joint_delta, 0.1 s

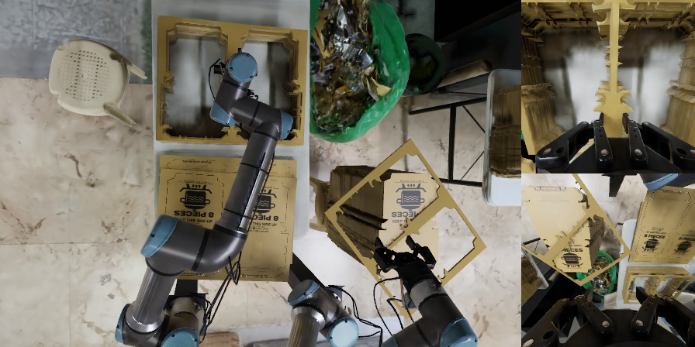R joints 46 -128 110 -94 -69 -41, 374 -318 1181, 50 1 -87, -1 100 1, 88. L joints 69 -33 39 -106 -86 -19, 888 94 867, 19 0 -98, 2 100 0, 40. Camera 604 196 2089, -5 -16 -99, 0 -99 16

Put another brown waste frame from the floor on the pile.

L501504514483500501460
